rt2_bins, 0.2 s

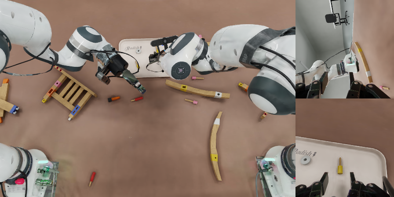R 521 -37 45, 65 17 -74, 25 -97 0, 42. L 276 45 176, -70 -70 -14, 24 -4 -97, 40. Camera -82 7 1034, 35 2 -94, -1 -100 -2

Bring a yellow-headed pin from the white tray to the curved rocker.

0 132 129 124 127 128 128 128 128 128 128 128 128 128 134
